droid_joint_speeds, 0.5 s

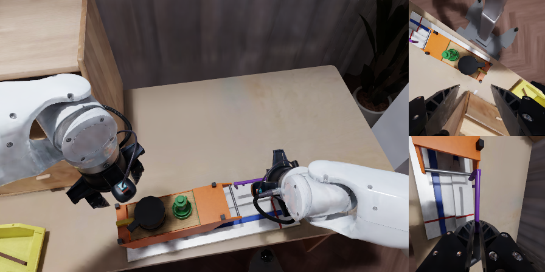R joints -2 -14 -23 -131 8 51 29, 387 -224 124, 49 5 -87, 87 3 49, 8. L joints -40 -50 38 -114 -26 3 -70, 349 125 248, 0 0 -100, -57 82 0, 59. Camera 88 -12 817, 54 -8 -84, -14 -99 0

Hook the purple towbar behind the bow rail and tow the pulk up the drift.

[-0.01, -0.03, 0.00, -0.12, 0.01, 0.16, -0.02, 1.00, -0.03, 0.03, 0.02, -0.01, 0.00, -0.03, -0.01, 0.30]
